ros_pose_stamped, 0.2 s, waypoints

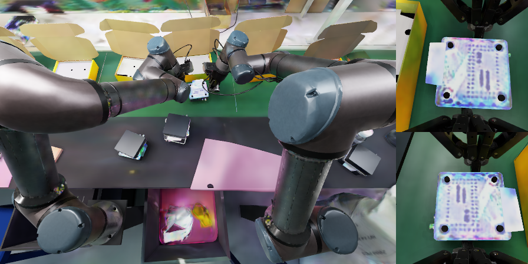R 622 -57 23, -4 30 -95, 99 13 -1, 0. L 618 67 20, 4 -29 -96, -99 -15 1, 0. Camera 72 5 750, 39 0 -92, 0 -100 0
right_pose: {position: {x: 0.6224, y: -0.0570, z: 0.0226}, orientation: {x: -0.652, y: -0.742, z: -0.099, w: 0.116}}
right_gripper: {position: 0.0004}
left_pose: {position: {x: 0.6178, y: 0.0670, z: 0.0198}, orientation: {x: 0.749, y: -0.646, z: 0.109, w: 0.099}}
left_gripper: {position: 0.0004}

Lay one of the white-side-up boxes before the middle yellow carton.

right_pose: {position: {x: 0.6257, y: -0.0569, z: 0.0188}, orientation: {x: -0.651, y: -0.743, z: -0.101, w: 0.118}}
right_gripper: {position: 0.0000}
left_pose: {position: {x: 0.6226, y: 0.0619, z: 0.0180}, orientation: {x: 0.747, y: -0.647, z: 0.114, w: 0.102}}
left_gripper: {position: 0.0000}
